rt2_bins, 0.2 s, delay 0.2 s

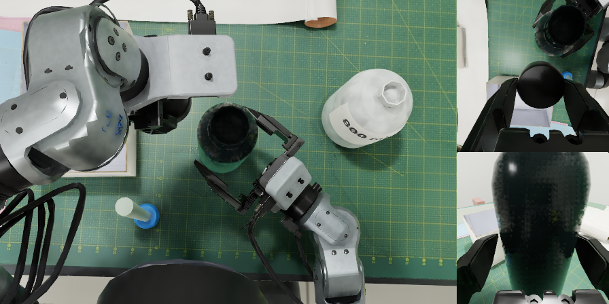R 233 -22 139, 62 79 -1, 79 -62 -2, 82. L 255 41 267, 1 -29 -96, -100 -9 1, 47. Camera 149 2 784, 10 -4 -99, 3 -100 5

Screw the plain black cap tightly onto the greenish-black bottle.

0 129 129 127 129 128 128 0 127 126 131 128 128 129 244
